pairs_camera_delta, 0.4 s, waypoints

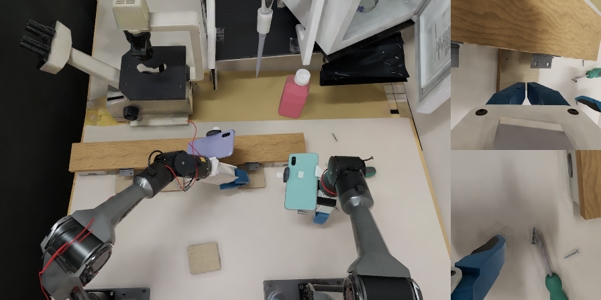R 268 164 946, 1 38 93, 16 -91 37, 54. L 56 88 966, 62 11 78, 75 -37 -55, 2. Camera 973, 1 -38 -92

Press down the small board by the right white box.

R: position x=+20 y=+7 z=-2 rotation rx=+0.3 ry=+7.2 rz=+19.6 grip=-35 | L: position x=-2 y=+9 z=+25 rotation rx=-0.5 ry=-0.5 rz=-0.4 grip=+1
